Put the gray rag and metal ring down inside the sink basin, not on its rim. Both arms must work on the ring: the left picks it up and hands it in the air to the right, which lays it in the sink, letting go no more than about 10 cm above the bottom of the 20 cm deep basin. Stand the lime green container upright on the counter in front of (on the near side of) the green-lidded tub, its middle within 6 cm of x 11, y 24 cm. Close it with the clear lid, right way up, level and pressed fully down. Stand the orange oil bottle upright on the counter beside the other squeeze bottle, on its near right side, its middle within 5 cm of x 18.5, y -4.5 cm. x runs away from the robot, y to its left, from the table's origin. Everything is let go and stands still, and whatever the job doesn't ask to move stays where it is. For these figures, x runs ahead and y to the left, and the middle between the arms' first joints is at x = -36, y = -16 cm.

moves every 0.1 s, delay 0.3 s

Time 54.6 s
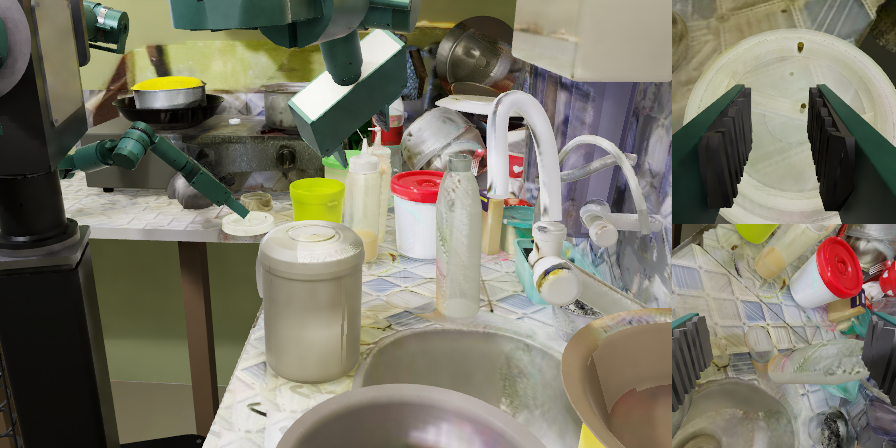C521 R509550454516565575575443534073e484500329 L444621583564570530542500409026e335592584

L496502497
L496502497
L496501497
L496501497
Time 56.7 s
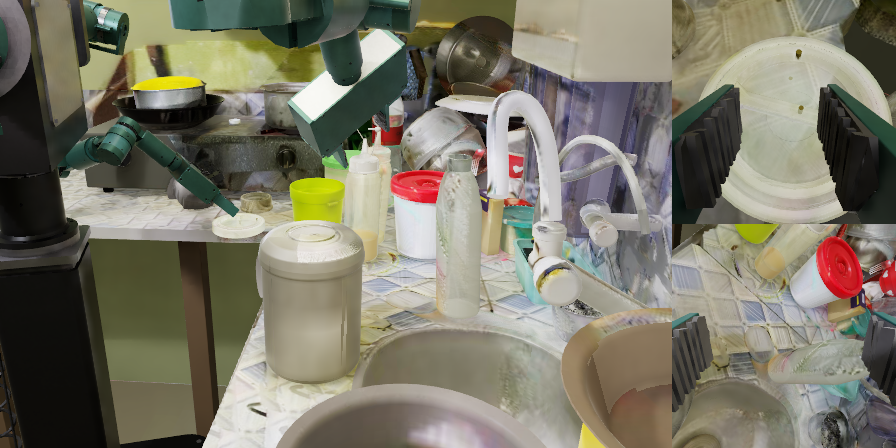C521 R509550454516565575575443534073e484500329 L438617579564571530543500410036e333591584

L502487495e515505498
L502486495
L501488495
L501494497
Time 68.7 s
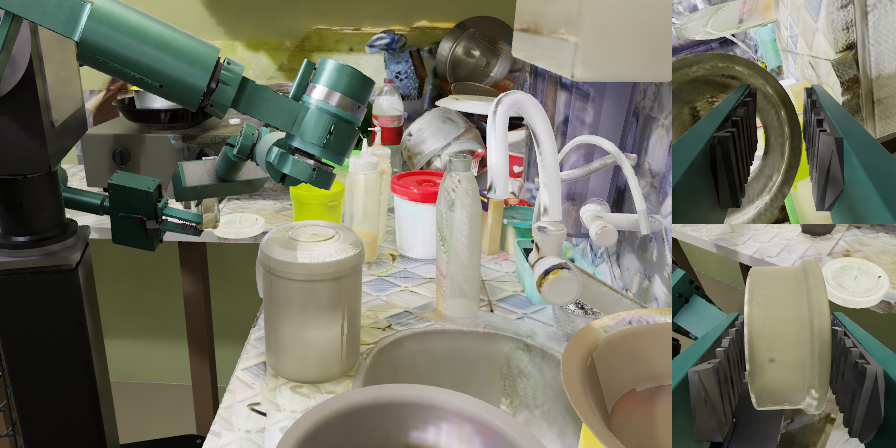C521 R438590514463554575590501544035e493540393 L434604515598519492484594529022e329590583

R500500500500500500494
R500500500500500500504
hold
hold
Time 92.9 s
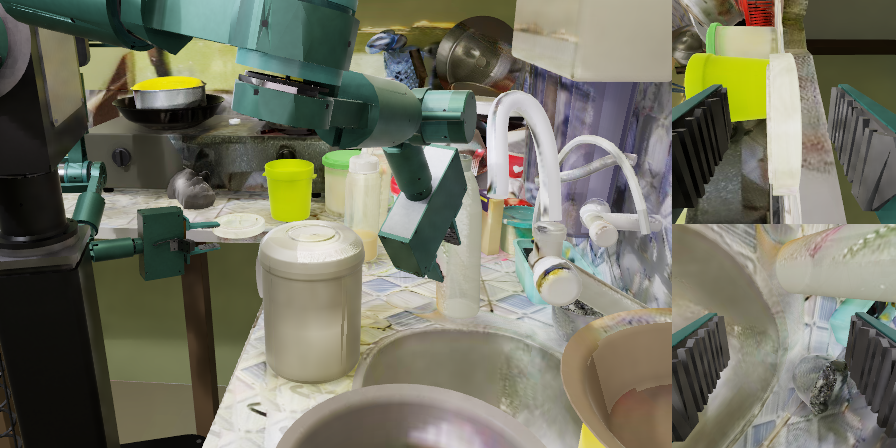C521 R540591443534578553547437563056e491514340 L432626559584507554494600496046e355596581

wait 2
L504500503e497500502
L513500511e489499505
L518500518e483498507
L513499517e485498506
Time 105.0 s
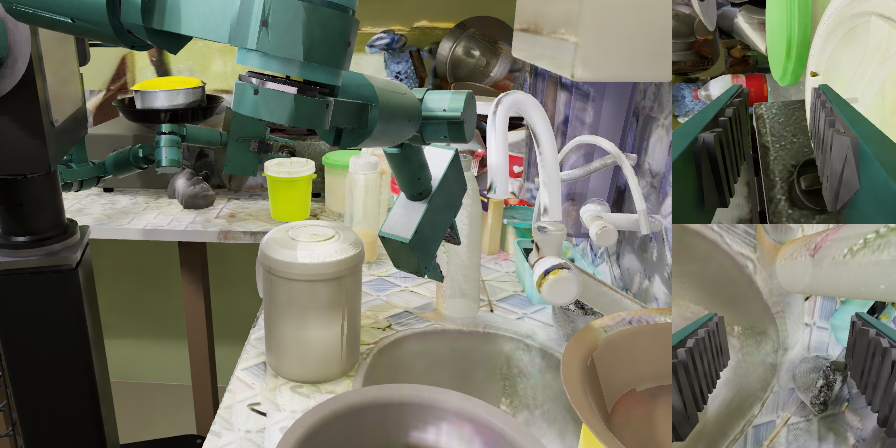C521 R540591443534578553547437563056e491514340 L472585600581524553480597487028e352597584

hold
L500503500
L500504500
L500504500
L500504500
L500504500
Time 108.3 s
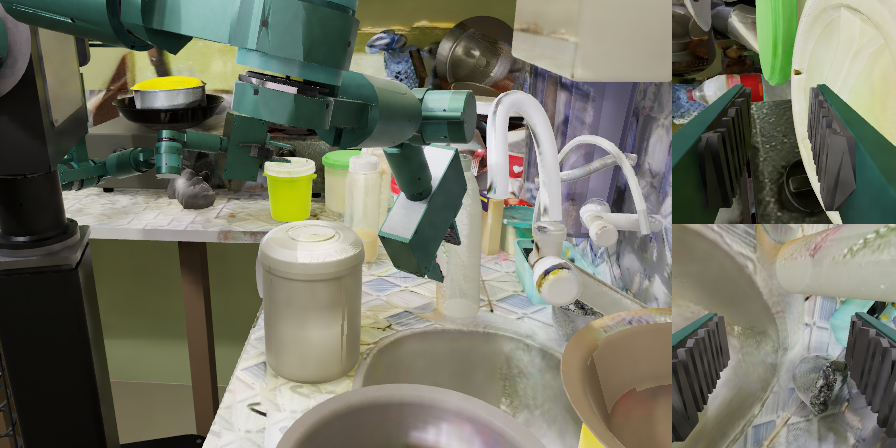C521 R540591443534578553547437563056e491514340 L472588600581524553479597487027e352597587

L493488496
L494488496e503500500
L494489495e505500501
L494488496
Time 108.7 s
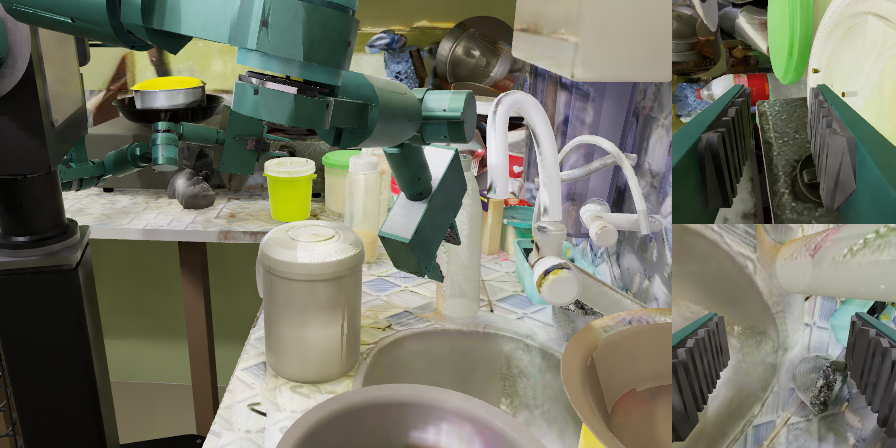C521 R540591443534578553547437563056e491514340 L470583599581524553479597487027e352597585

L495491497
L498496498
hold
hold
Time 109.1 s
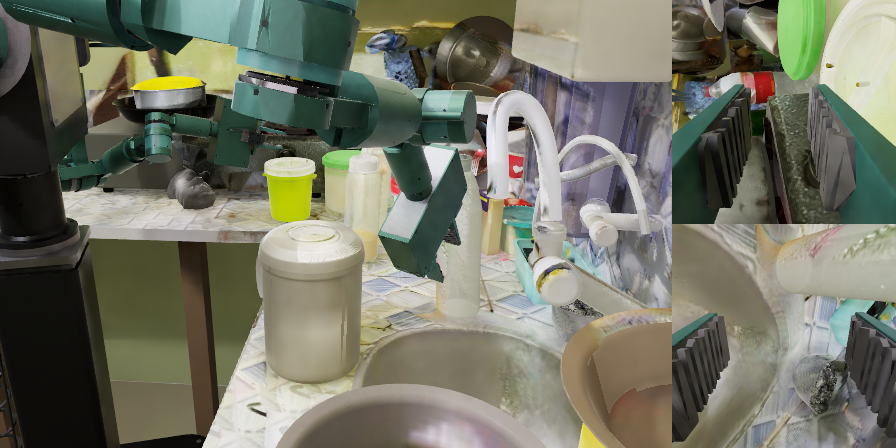C521 R540591443534578553547437563056e491514340 L467579597581525553479597487027e353597584

hold
hold
hold
hold
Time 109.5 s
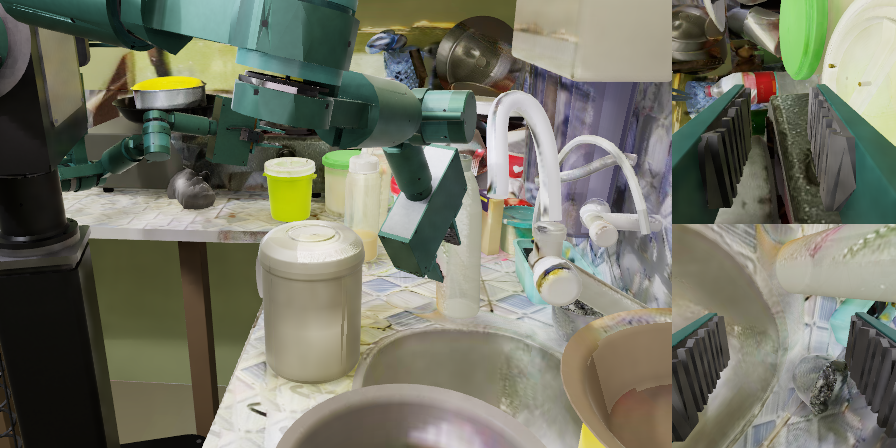C521 R540591443534578553547437563056e491514340 L467578597581525553479597487027e353597584

hold
hold
hold
hold
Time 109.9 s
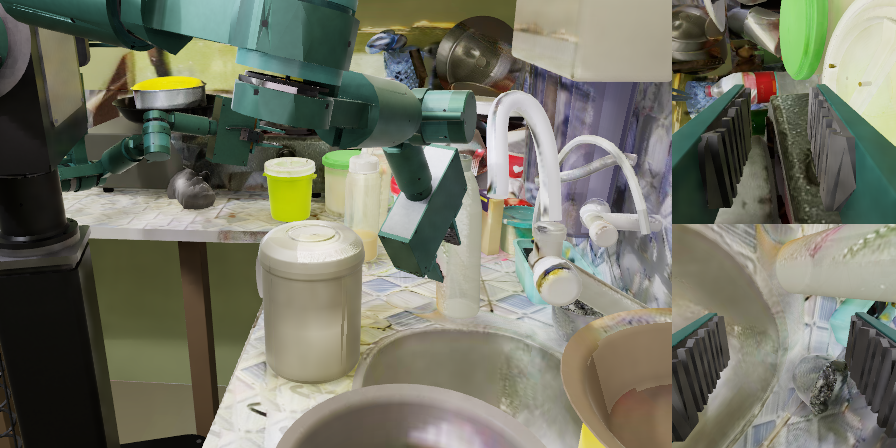C521 R540591443534578553547437563056e491514340 L467578597581525553479597487027e353597584

hold
hold
hold
hold
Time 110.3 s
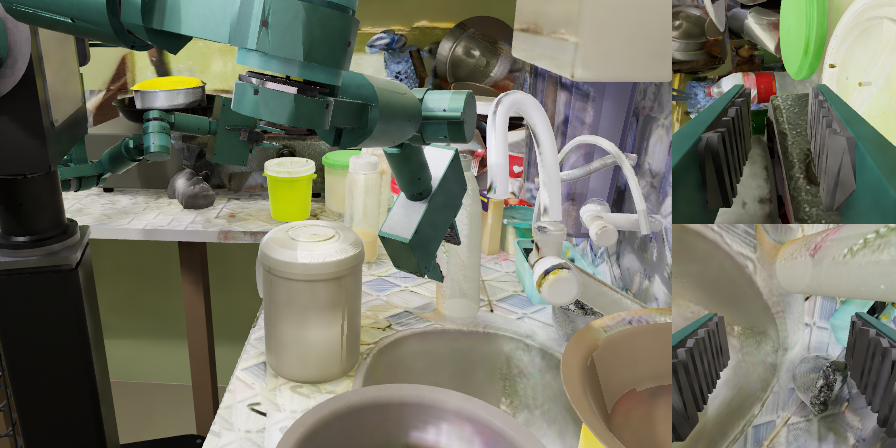C521 R540591443534578553547437563056e491514340 L467578597581525553479597487027e353597584

done
